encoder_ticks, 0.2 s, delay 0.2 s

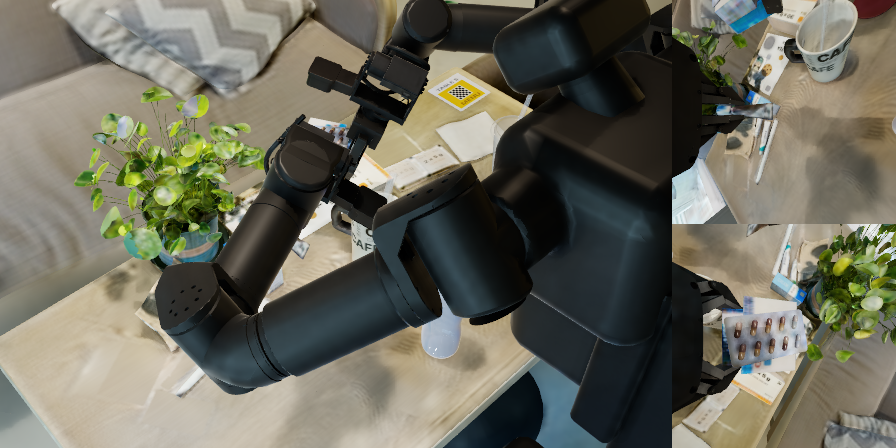R joints -62 -32 64 -88 -111 67 -53, 481 -76 168, 29 17 -94, 51 -86 0, 77. L joints -49 45 -68 -117 -53 4 -90, 429 131 184, 36 9 -93, -48 87 -10, 16. Camera -334 710 1164, 51 -47 -71, -68 -73 0
1343,1688,2775,1045,782,2813,1447,77,1486,2560,1274,714,1440,2098,1029,16

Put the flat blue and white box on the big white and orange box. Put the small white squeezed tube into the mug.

1358,1663,2767,1083,825,2786,1488,67,1437,2490,1189,689,1366,2135,982,1
